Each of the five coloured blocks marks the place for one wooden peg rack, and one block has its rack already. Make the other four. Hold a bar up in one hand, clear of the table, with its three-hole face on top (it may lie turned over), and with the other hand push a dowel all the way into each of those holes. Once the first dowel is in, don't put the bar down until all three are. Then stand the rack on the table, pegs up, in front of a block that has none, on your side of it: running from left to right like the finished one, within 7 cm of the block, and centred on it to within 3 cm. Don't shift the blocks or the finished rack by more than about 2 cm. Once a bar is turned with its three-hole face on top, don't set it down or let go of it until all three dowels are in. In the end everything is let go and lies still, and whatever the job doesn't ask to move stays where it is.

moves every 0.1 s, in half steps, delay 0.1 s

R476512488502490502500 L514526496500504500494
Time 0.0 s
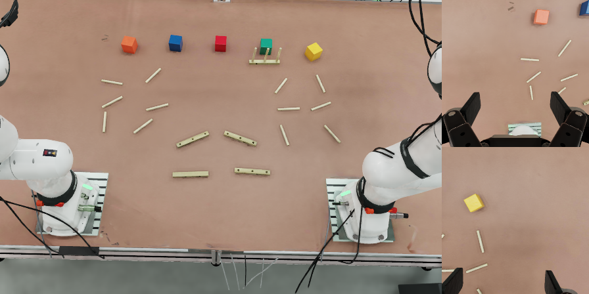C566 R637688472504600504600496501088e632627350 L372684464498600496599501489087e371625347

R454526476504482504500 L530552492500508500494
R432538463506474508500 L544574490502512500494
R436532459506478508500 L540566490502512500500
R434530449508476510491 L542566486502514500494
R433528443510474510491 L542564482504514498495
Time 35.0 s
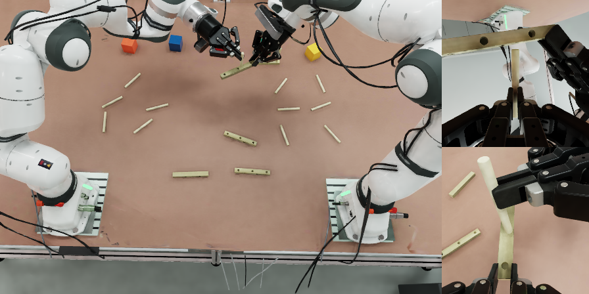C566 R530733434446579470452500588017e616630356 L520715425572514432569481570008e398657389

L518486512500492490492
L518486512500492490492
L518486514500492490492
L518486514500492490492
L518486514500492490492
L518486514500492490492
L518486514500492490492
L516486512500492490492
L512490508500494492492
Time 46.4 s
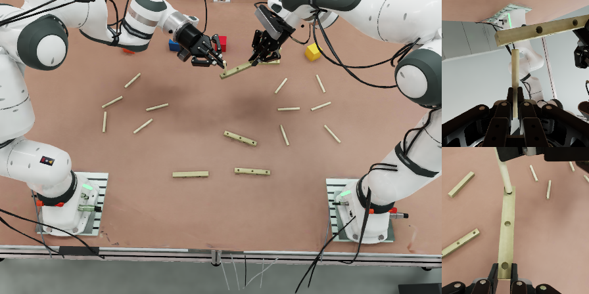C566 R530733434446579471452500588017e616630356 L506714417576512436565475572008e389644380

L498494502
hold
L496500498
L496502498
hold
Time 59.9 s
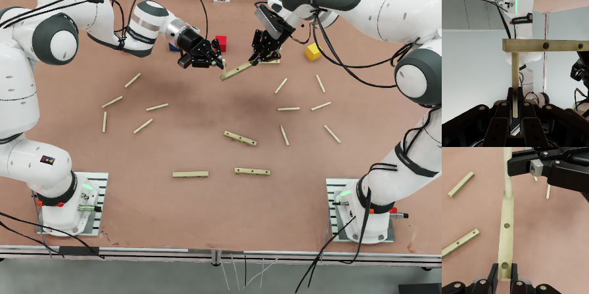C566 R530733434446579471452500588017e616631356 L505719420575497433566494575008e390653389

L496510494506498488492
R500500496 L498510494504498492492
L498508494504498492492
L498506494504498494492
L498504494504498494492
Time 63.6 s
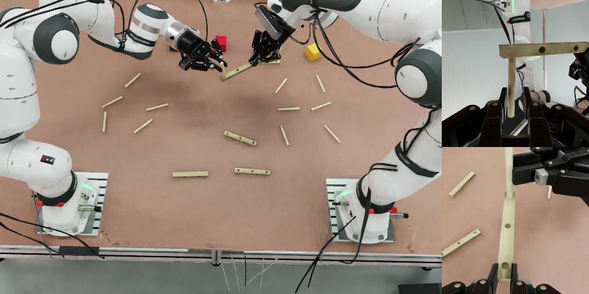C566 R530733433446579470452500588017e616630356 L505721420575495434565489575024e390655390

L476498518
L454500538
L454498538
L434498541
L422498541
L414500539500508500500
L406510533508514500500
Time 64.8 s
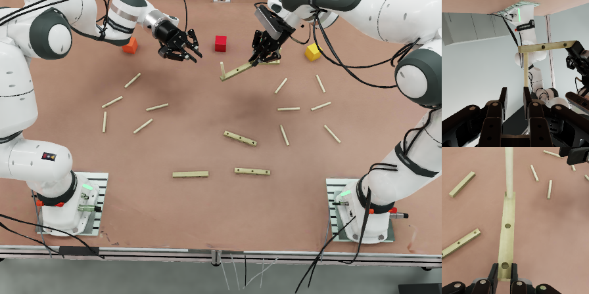C566 R530733434446579470452500588017e616630356 L483724431571502430569480569024e383657394

R500500500498500504490 L446546485542544496500
R500498500496498506490 L448548485542544498500
R498500500494498510490 L448550485544544498500
R498500500494498512490 L446550485544544498500
R498502500496496512490 L442550487544542500500
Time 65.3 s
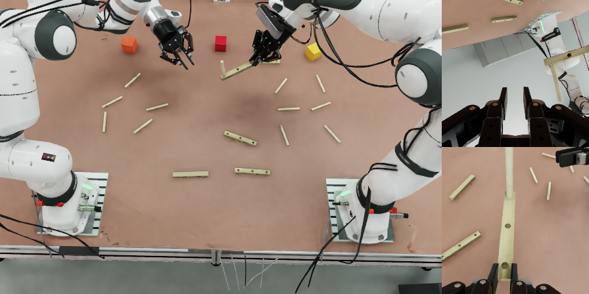C566 R530732433444577469453501588017e616630356 L475731428555520419580460545024e385659395

R498506502496496512490 L440548487544542500500
R496506502496496512490 L438546487544542502505
R496508502496496512490 L438544489546542502505
R496510502496494510490 L438544489548540502505
R496510504498494508490 L438542489550540502500
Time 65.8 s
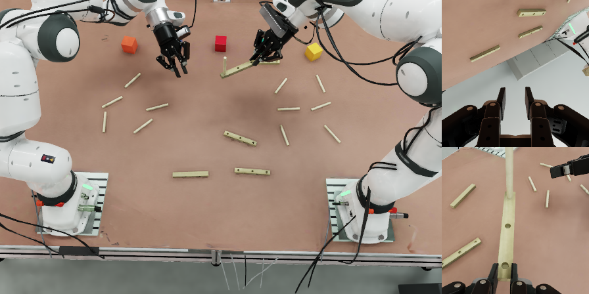C566 R530731433440573468454501589017e617630357 L468740425537539416585449513028e387658393

R494510504500494506490 L434542485550538502500
R494510506500496504490 L430542481550538502500
R492510506 L426542481550538502500
R492510506 L424540479550538502500
R492510506 L424538479550538504500
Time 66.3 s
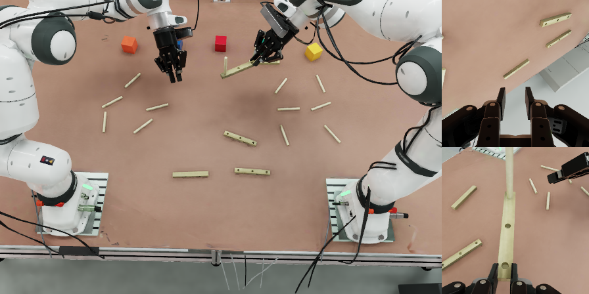C566 R531732433439572467453501588017e617631357 L462749423522561424582446480029e389651387

R492510506 L424538479550538504500
R492510506 L424536479550538504500
R494508506 L424534481550538502500
R494506506 L422534481548538502500
R496502506 L422532481548538502500
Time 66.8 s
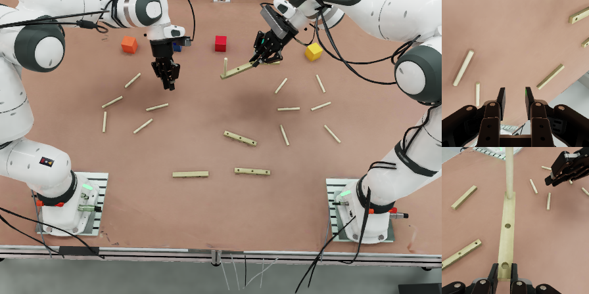C566 R530733433439571466453501588017e616631358 L454757421510581442572454448029e389641376

R496496508 L424530481548538502505
R496494508 L426530481550540502505
R496494508 L428528481550540502505
R496494508 L430526481550540500500
R496494508 L432522481546536500500
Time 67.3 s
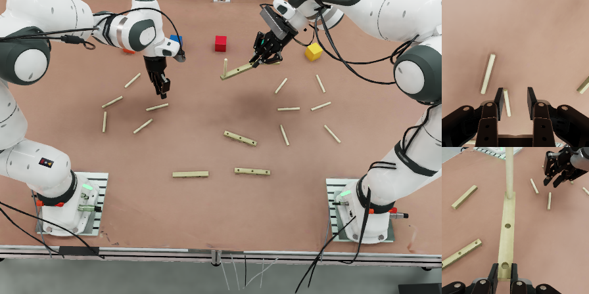C566 R530733433439571466452501588017e616631358 L446766419503594465556470423034e387633363

R496496506 L436516483542532502500
R498498506 L444510487536528502500
L458500492526520504500
L464498494522518504500
L470496498520516504500
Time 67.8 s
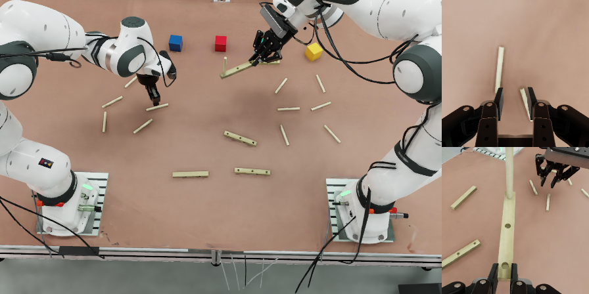C566 R530733434438571466452500588017e616631359 L439772416501599485543486411034e384628353

L472498500520516504500
L472500498520516504500
L472498498520516504500
L474496496518516502500
L478492498514512504500
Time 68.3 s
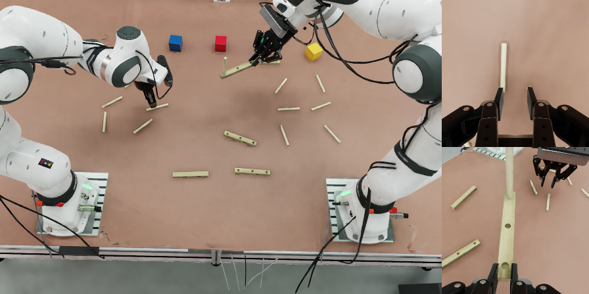C566 R530733434438571466452500588017e616631359 L436774415501600495536495407034e384627350

L482488500510508504500
L486484502508506504500
L488484504506506504500
L488484502506506504500
L488484502506504504500
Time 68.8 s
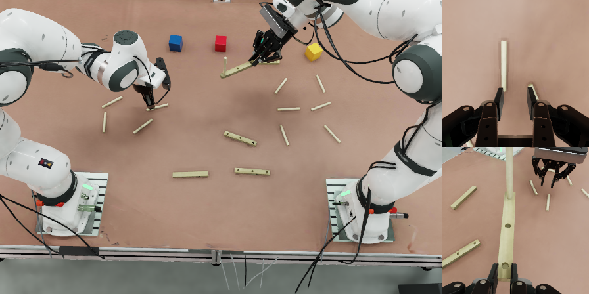C566 R530733434438571466452500588017e616631359 L435775415501600497534497406034e384627349

L488484502506504504500
L488484502506504504500
L488486502506504504500
L488486502506504504500
L490486502506504504500
L490486502506504504500
L490486502506504504500
L490486502506504504500
L490486502504504504500
L490484502504504504500
L490486502504502504500
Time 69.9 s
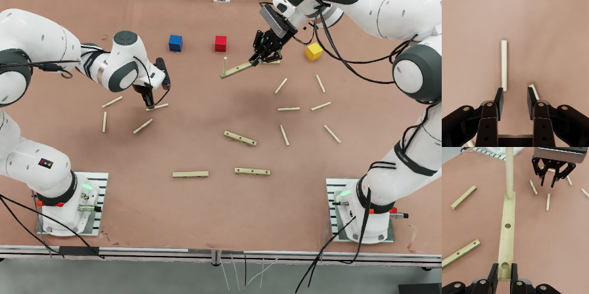C566 R530733434438571466452500588017e616631359 L435775415501600498533498406034e383627349

L490488500504502504500
L490490500504502504500
L490490500
L490490500
L492490500
L492490502
L498512514
L504534526
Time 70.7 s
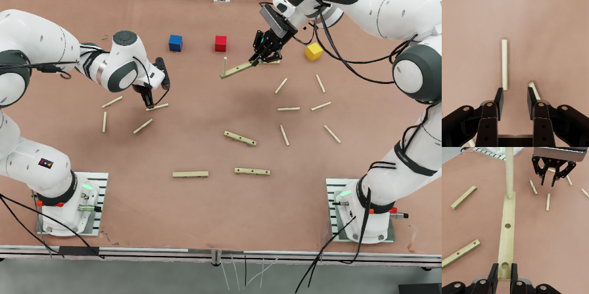C566 R530733434438571466452500588017e616631359 L435774415501600499532499405034e383627348

L504536526
L506552530
L510556532
L512552536
L512550532
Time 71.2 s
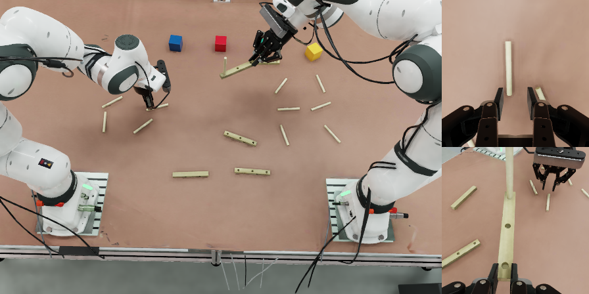C566 R530733434438571466452500588017e616631359 L435779417500600501531501405034e385628354

L512546526
L510540522
L508530518
L508526516
L506524516
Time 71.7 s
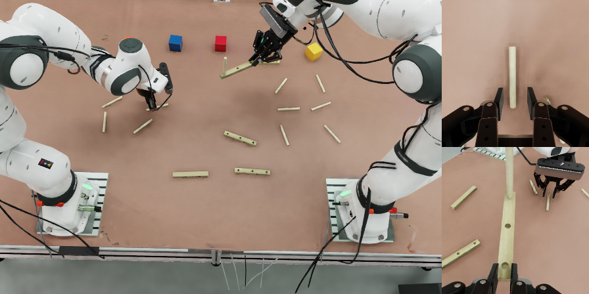C566 R530733434438571466452500588017e616631359 L435786419501600500531500405034e387632361

L504520516
L504520514
L504520514
L504518514
L504516514
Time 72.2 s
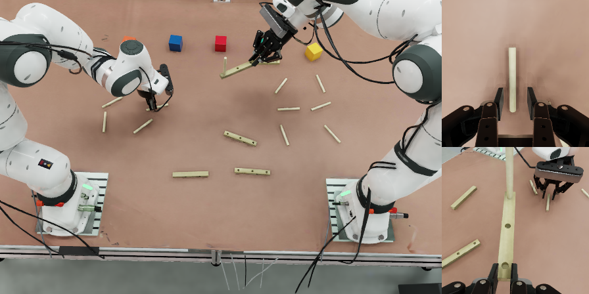C566 R530733434438571466452500588017e616631359 L436788419501600500531500405034e387633363

L504514516
L504514516
L504514516
L504514514
L504514514
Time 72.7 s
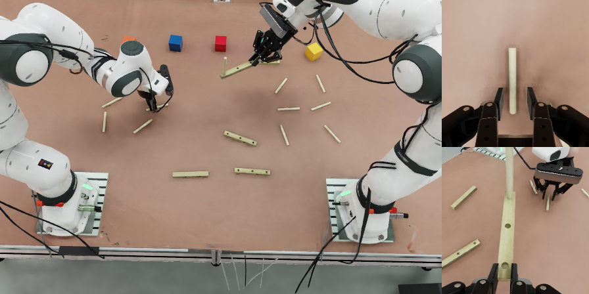C566 R530733434438571466452500588017e616631359 L436789419501600500531500405034e388633364

L504514514
L504512514
L504512516
L504510516
L504510516
L504510514
L502510514
L502510514
L502510514
L502510514
L502510514
L504510512
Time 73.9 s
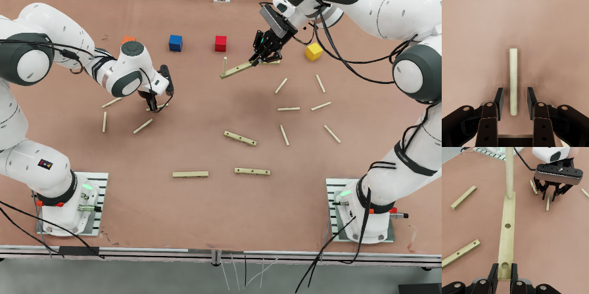C566 R530733434438571466452500588017e616631359 L436789420500600500531500405034e388634364

L504508508
L502506504
hold
hold
hold
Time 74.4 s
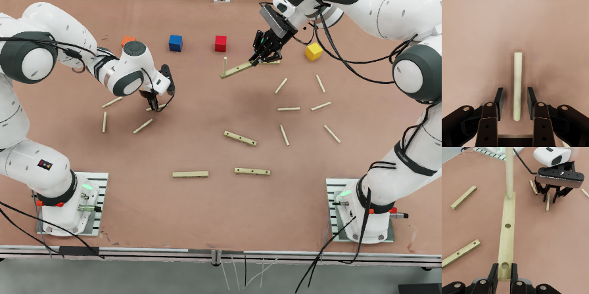C566 R530733434438571466452500588017e616631359 L436791421500600500532500405034e389635366

hold
L500498500500500502466
L500498500500500502466
L500498498498500502466
L498498498498500500481
